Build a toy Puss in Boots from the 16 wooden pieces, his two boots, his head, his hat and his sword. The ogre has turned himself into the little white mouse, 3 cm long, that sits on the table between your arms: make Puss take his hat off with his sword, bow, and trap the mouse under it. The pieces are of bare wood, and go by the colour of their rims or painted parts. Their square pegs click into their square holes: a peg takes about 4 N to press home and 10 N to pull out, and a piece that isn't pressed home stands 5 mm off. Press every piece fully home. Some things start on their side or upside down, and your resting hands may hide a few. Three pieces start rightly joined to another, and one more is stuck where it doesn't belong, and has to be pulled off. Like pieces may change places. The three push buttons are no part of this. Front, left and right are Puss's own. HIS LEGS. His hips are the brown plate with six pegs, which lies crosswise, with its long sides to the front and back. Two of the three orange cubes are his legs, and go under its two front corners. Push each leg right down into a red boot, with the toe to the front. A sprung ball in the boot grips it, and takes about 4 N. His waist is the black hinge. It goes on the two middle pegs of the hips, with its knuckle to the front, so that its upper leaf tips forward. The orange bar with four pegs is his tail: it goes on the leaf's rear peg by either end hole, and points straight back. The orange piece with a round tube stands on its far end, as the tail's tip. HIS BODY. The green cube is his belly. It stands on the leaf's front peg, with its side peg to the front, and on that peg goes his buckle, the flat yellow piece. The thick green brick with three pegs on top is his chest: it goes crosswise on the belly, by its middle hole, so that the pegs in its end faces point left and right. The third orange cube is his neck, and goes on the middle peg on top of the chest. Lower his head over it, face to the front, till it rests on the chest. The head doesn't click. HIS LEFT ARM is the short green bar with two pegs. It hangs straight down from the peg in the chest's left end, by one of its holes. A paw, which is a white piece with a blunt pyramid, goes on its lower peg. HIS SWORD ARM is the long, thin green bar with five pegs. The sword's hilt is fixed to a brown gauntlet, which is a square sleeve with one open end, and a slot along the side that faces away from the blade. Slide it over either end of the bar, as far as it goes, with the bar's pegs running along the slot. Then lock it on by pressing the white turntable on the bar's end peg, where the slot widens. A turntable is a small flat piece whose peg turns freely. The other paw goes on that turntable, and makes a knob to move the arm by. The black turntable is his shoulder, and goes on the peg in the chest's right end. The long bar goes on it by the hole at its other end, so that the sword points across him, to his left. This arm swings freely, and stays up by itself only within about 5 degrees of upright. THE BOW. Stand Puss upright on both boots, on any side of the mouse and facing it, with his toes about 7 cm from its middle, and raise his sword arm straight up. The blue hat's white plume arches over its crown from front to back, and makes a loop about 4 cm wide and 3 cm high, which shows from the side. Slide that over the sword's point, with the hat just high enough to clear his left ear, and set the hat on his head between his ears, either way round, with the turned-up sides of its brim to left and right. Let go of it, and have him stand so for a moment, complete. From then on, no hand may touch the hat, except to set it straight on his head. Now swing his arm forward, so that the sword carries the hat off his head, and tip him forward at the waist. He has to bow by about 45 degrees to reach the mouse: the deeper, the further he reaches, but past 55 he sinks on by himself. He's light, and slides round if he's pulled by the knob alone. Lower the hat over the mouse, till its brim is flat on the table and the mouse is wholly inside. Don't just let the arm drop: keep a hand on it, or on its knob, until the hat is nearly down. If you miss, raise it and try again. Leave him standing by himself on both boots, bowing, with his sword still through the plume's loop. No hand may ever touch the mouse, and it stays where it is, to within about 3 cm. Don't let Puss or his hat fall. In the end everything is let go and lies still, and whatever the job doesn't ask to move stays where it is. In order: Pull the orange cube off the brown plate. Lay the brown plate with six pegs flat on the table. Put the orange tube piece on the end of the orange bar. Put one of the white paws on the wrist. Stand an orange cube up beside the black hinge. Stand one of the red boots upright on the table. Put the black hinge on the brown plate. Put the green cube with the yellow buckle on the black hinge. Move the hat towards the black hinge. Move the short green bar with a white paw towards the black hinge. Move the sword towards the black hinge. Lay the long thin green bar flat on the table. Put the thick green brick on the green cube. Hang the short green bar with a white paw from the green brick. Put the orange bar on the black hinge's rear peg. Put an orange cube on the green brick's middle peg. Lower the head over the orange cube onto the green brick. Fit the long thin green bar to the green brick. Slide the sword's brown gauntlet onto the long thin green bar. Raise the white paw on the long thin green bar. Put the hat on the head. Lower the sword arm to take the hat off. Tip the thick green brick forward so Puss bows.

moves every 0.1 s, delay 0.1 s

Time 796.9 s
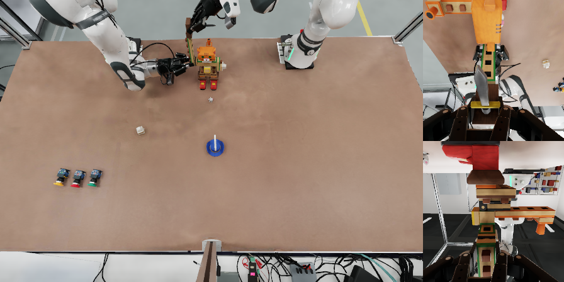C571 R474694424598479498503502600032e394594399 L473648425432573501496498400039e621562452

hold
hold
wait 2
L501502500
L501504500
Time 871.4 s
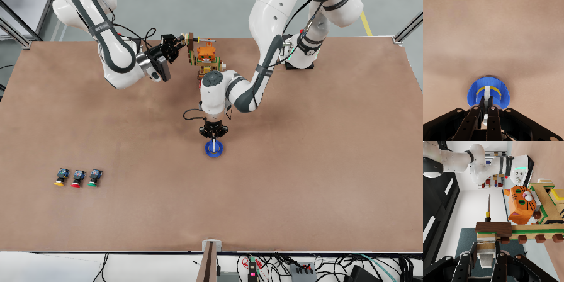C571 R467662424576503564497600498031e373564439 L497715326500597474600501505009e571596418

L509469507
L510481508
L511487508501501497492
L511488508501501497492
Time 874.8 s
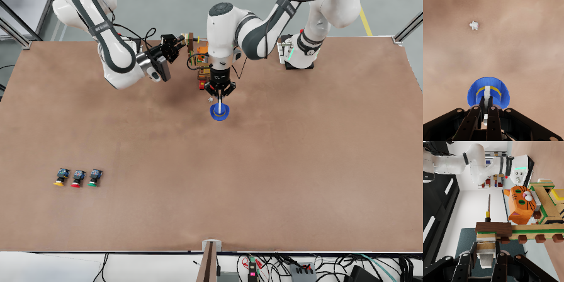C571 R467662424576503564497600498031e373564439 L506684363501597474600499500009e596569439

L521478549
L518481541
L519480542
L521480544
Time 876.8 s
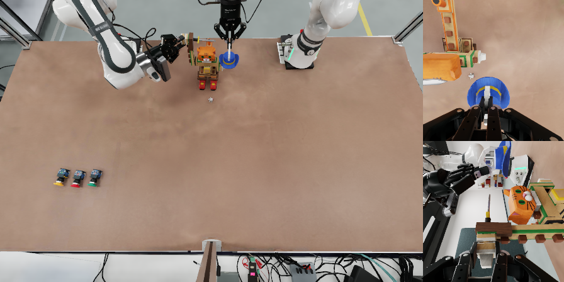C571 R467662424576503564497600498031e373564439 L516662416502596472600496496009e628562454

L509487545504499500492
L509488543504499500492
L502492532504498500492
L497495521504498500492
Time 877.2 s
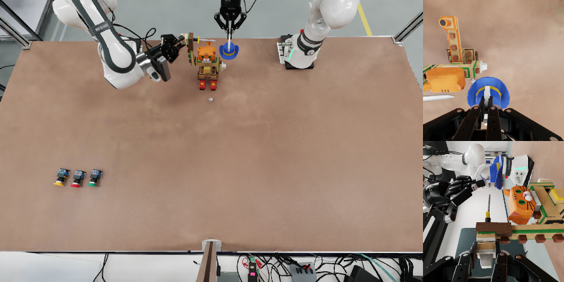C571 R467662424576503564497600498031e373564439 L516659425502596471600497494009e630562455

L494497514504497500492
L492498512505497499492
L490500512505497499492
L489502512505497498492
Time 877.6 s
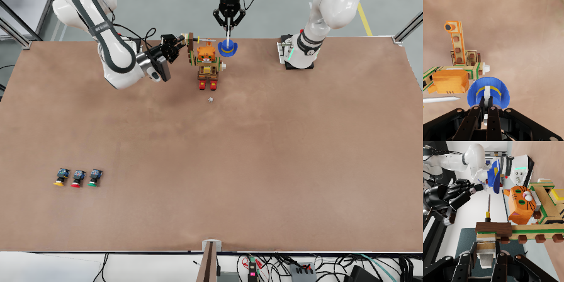C571 R467662424576503564497600498031e373564439 L514658426500596471600498494009e630562455

L491503511504497498492
L491503512504497498492
L491502512504497498492
L492501512504498499492
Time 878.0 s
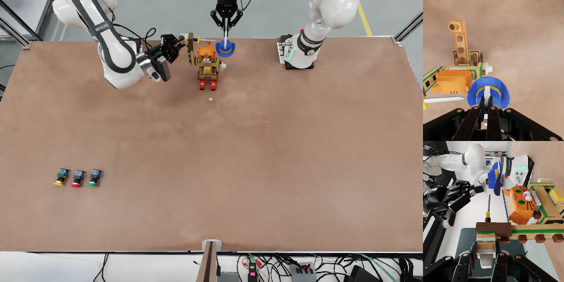C571 R467662424576503564497600498031e373564439 L512659426501596471600497494009e627562455

L494500512504498499492
L497500512504498499492
L498500512504497499492
L499500511504497499492
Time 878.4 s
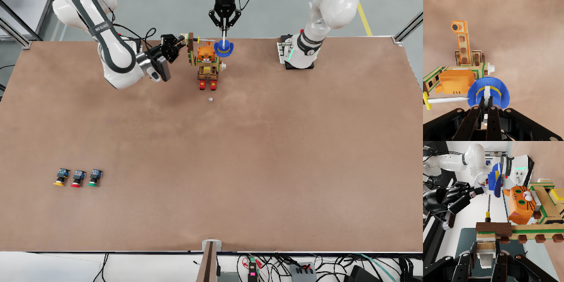C571 R467662424576503564497600498031e373564439 L510658426501596471600497494009e626562454

L499501511504497499492
L500501510504498499492
L500501506502499499492
L500500503
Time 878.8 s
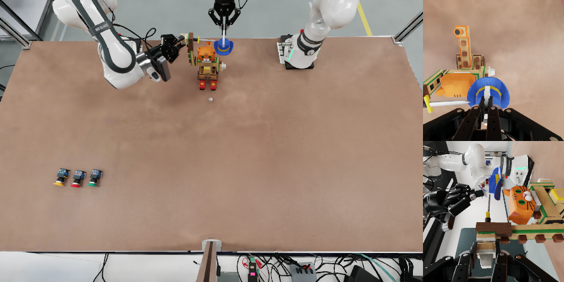C571 R467662424576503564497600498031e373564439 L510659429502597474600497496009e625562454

hold
hold
hold
hold
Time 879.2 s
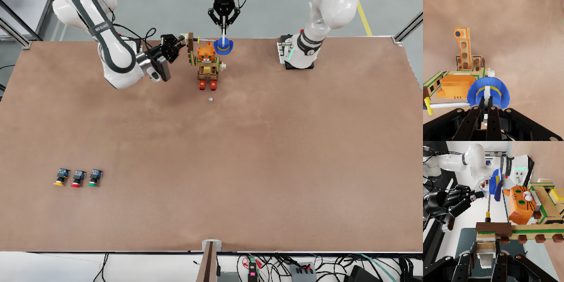C571 R467662424576503564497600498031e373564439 L510659429503597474600496496009e624562454

hold
L499502499
L496504500500499500492
L494504500
L492504500
L487503501
L483501501
L478501501
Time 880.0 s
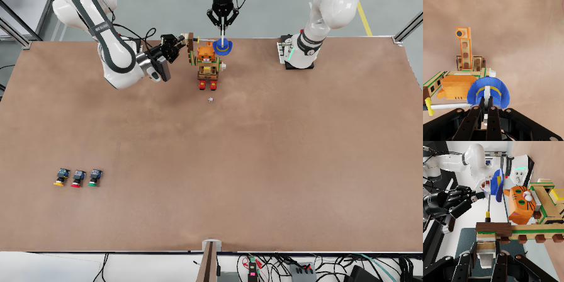C571 R467662424576503564497600498031e373564439 L508659429503597474600496497009e622562454

L475501501
L473501501
L471501501
L472501501
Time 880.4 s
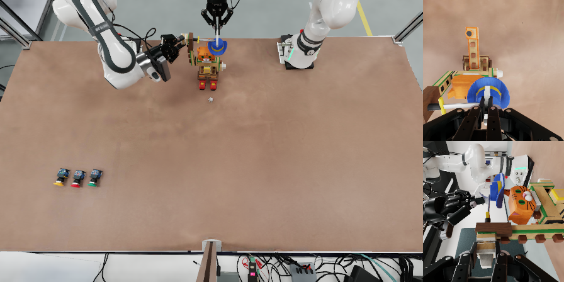C571 R467662424576503564497600498031e373564439 L501659429502597474600497497009e616563454

L473501501
L475501501
L477501501
L484501501
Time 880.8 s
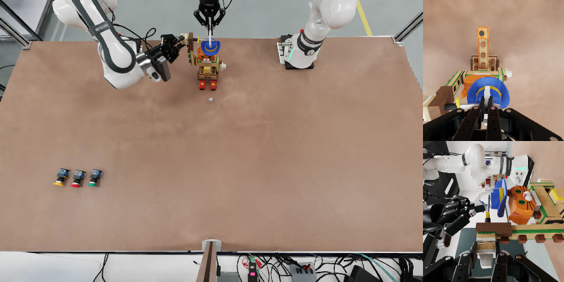C571 R467662424576503564497600498031e373564439 L494660430502597474600497497009e609564453

L488502501
L490503500
L493504500
L494505500
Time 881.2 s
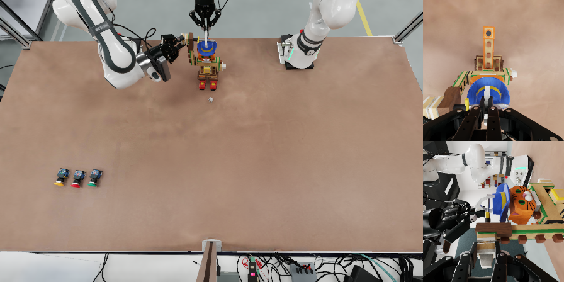C571 R467662424576503564497600498031e373564439 L491661430503597474600496497009e606564453

L496506499
L497507499
L497507499
L497507498
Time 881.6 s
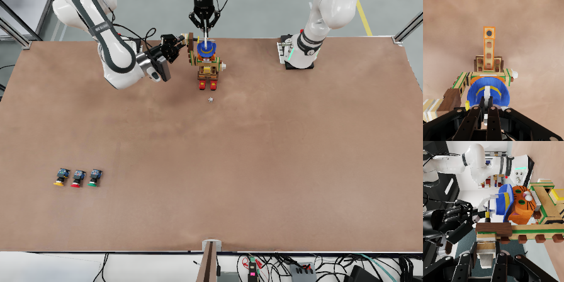C571 R467662424576503564497600498031e373564439 L491663430504597475600495497009e604565453

L497506498
L497504498
L497503498
L497503498
L497503498
L498503498
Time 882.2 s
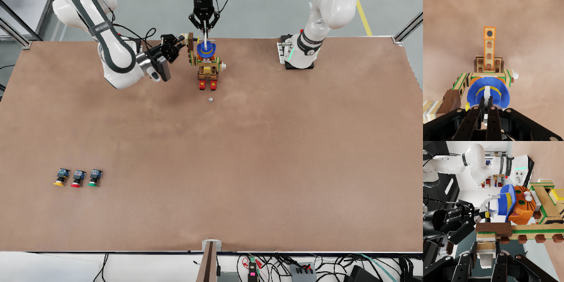C571 R467662424576503564497600498031e373564439 L490663430504597475600496497009e604565453

L499503498
L501503497
L501503498
L502503498
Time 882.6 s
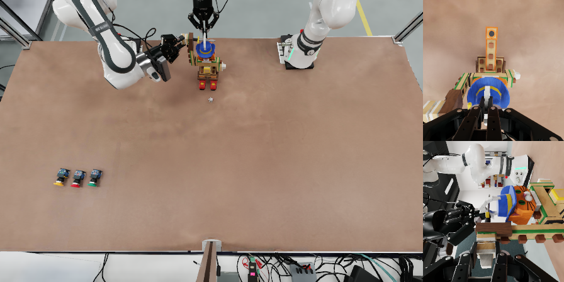C571 R467662424576503564497600498031e373564439 L489663430503597475600496497009e604565453

L502503498
L502503498
L502503498
R500500498 L502503498499500499515
R500500497 L502503498499500499515
R499500496 L502497500499500499515
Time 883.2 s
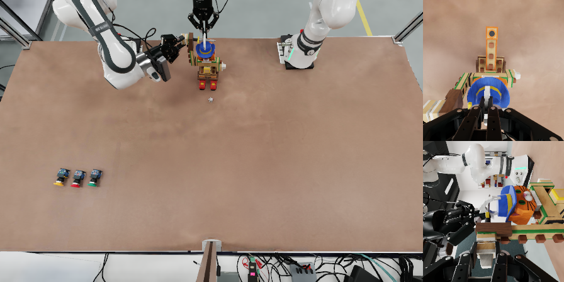C571 R467662424576503564497600498031e373564439 L490664429503597475600496497019e604565453

R499500495 L501489502499500500505
R499501495 L499471506
R499501495 L499456510
R499501496 L500443514
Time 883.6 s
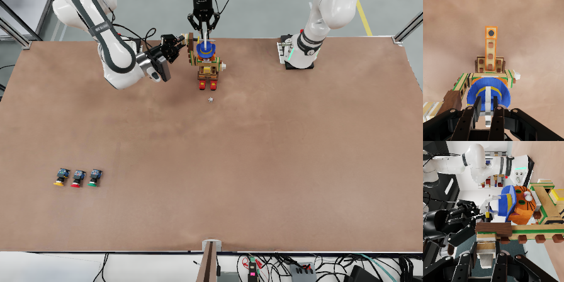C571 R467662424576503564497600498031e373564439 L489663430503597475600496497023e604565453

R499501496 L502447513
R499501496 L511458511505496502531
R499501496 L520471508511492504531
R499501496 L528481505516488506530
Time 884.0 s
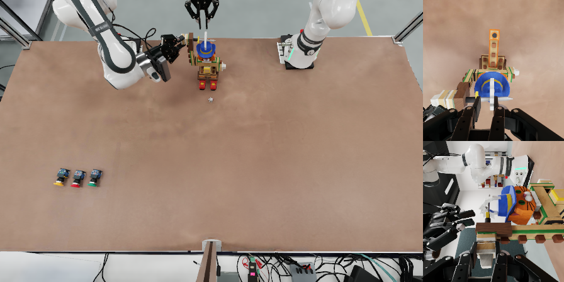C571 R467662424576503564497600498031e373564439 L489652432501597477600499500038e607564453

R499501496 L533485501518486507517
R499501496500500501525 L534488499519485508500
R499501496500500501525 L534490500520485508500
R495500492500500501525 L533492501520486508500
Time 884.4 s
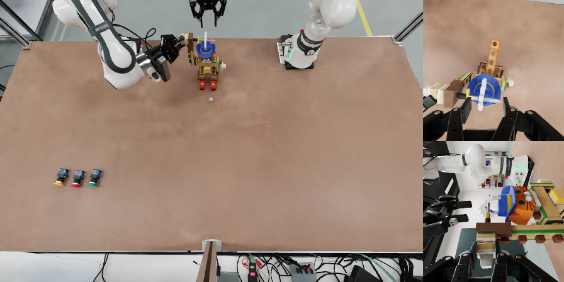C571 R467662423577504564497600497040e373564438 L496651430497600495598504517055e615563452

R490497490501500500516 L531493502520486508500
R480492490502500497500 L529495502520487508500
R471490491502500496500 L527496502520487508500
R470488494503499495500 L525498501520487508500
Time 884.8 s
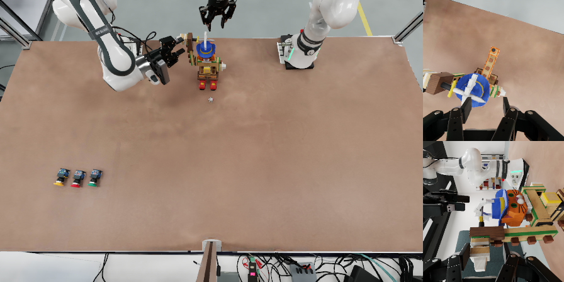C571 R465665421578505563496600497057e373564437 L503652428490599513593504536055e623562451

R471486497503499495500 L524499501520487508500
R478486501503499496500 L522500501519487508500
R484485504503498496500 L521500501518487508500
R488485506502498497500 L519501502517487508500
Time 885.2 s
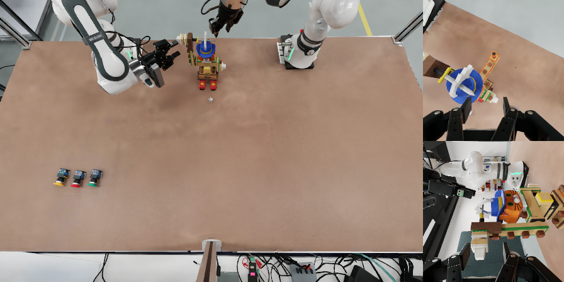C571 R460665418579503561497600498057e373565435 L508656425481594529585501552055e628562450

R489485507502498497500 L518501502517487508500
R489485507502498497500 L516502503516486508500
R489485507502498497500 L514502502515486508500
R490487505 L513503503514486508500
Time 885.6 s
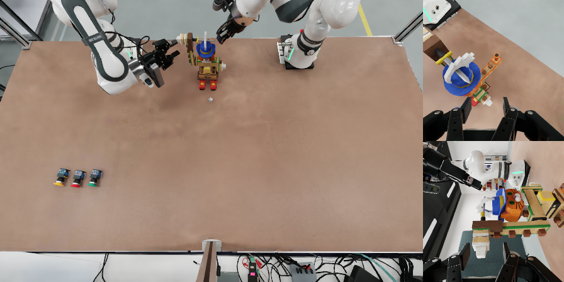C571 R459664419578501563499600500057e373565435 L512661422471588538574495567055e632562449

R492490503 L511503503513487508500
R495493502 L509504503512487508500
R498494502 L508504503510486508500
R499496502 L506504503509486509500
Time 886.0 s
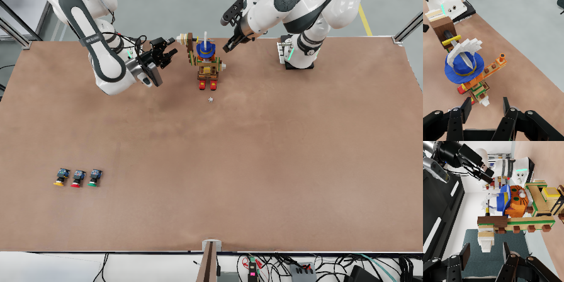C571 R457662419578499563501600501057e372565435 L515667419461582542562489578055e634563449

R500497502 L505504504508486509500
L503504505506486509500
L501504506505486510500
R501502499 L498504508503487510500
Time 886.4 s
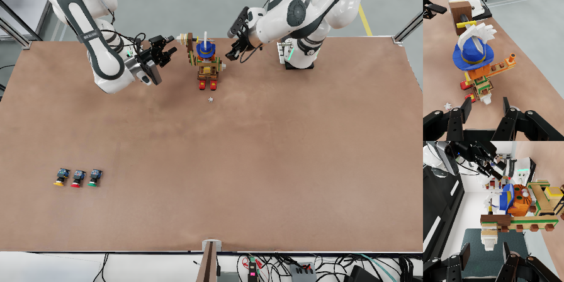C571 R457661420578499563501600500057e371564437 L517674417450578538546487588055e636563448

R501503499 L497504510502487511500
R501503498 L494505512501488511500
R501503498 L492505513500488511500
R501503498 L489505514499488512500
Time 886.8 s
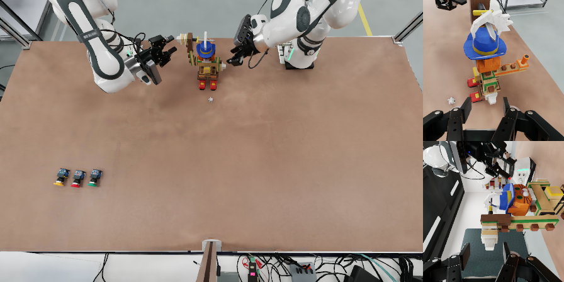C571 R457661420578499563501600500057e371564437 L517681416440575528531489594055e636563448

R501503498 L487505514498488512500
R501502498 L485505514498490511500
R501502499 L484505513497492510500
R501501499 L482504510497494508500
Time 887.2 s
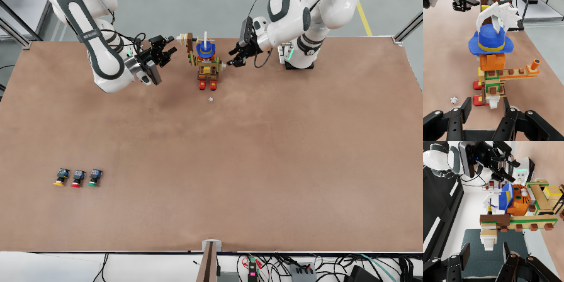C571 R457661420578500563500600500057e371564437 L516685419429569517517493598055e634563446

L481503508497495507500
L478499505497496507500
L475497505496497507500
L474495506496498507500
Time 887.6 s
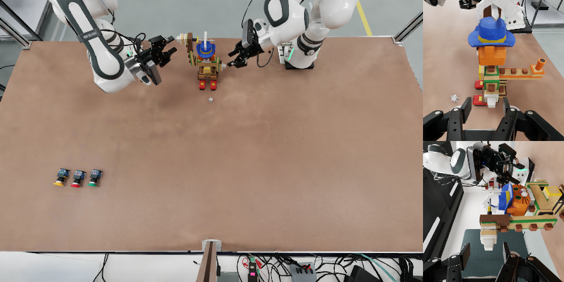C571 R457661420578500563500600500057e371564437 L516689420426566510509496599055e630563446

L474495506496498507500
L475494505497498507500
L477491502497500507500
L478489501498501507500
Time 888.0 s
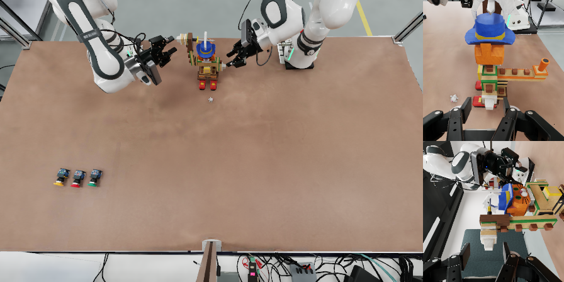C571 R457661420578500563500600500057e371564437 L515692422425566505506498600055e626562446

L478486500498501506500
L479485500499501506500
L479485501498502506500
L480485501498502506500
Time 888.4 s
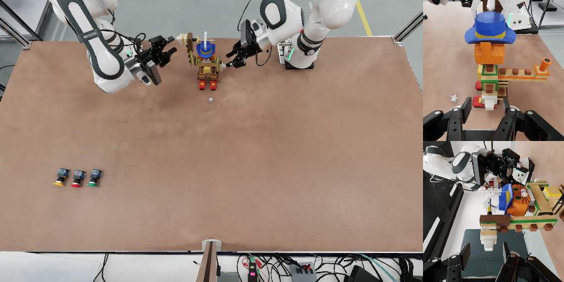C571 R457661420578500563500600500057e371564437 L513691422424565505505498600055e625562447

L483488500499501505500
L489493500499501503500
L494497500
hold
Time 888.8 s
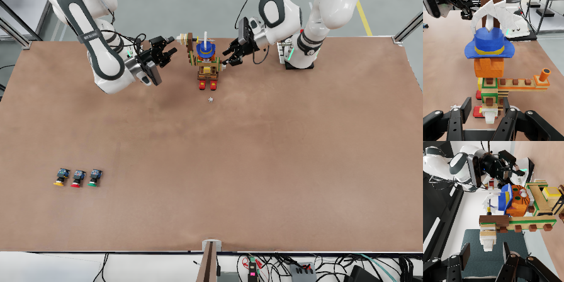C571 R457662419578500563500600500057e371564436 L509688422422562505507500600055e625562447

hold
hold
hold
hold
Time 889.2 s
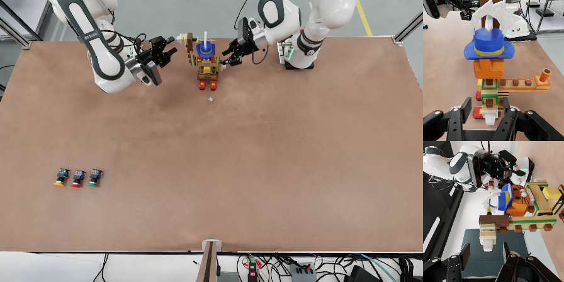C571 R457662420578500563500600500057e371564436 L509688422422562505507500600055e623562447

hold
R505500507 L494505501
R509501513 L488509502
R510501516 L485512502
R513501516 L484515501
R514501513 L485515500
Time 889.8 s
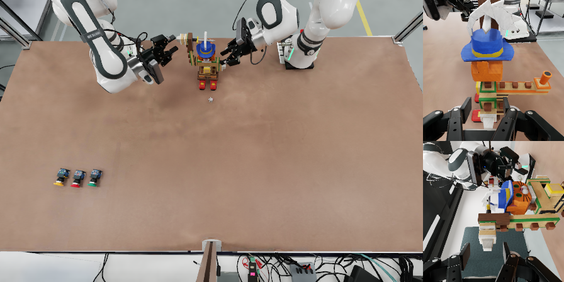C571 R459662423576500565500600500057e372564437 L506690423421561505507500600055e620563447

R514500511 L487513499
R512500510499503500500 L489511499
R511500509499503500500 L491508499
R511499509499503500500 L491507499
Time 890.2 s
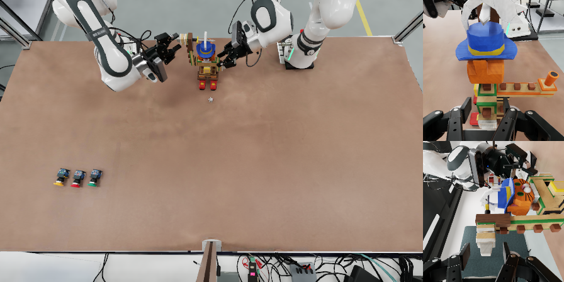C571 R462662425575500566500600500057e373564437 L502694423421562505507500600055e613563448

R509499507500504500500 L493505500
R508499507500504500500 L494504500
R507499506500504500500 L495504500
R505499505500504500500 L497502500
